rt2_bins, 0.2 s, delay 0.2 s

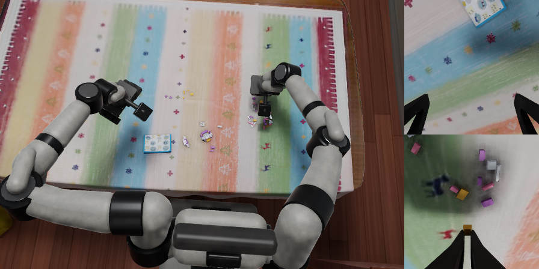R 541 -155 42, 22 0 -98, 1 100 0, 6. L 388 306 184, 0 0 -100, -88 48 0, 89. Camera -4 39 1221, 29 1 -96, 5 -100 0

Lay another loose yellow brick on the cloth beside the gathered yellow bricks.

0 128 128 128 128 128 128 251 128 128 128 128 128 128 0
